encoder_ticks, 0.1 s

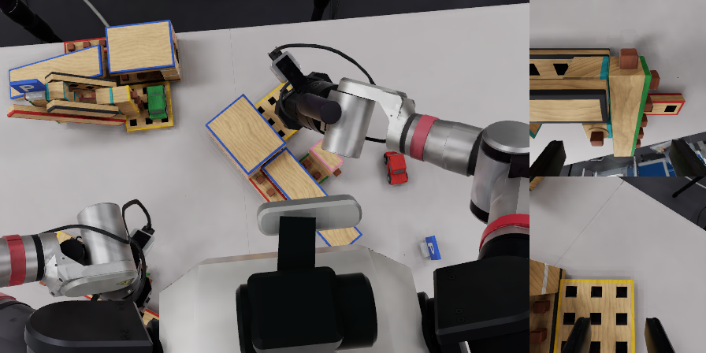R joints -56 -38 70 -78 -30 38 -52, 412 -71 67, 42 29 -86, 57 -82 0, 44. L joints -43 68 -86 -121 -134 -70 -136, 67 292 87, -29 18 -94, -51 -86 0, 87. Camera 82 21 1224, 15 -2 -99, -10 -100 0
1406,1620,2848,1162,1706,2483,1456,44,1554,2817,1069,671,524,1255,506,87

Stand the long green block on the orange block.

1406,1620,2848,1162,1706,2483,1457,42,1561,2808,1065,693,517,1268,513,88
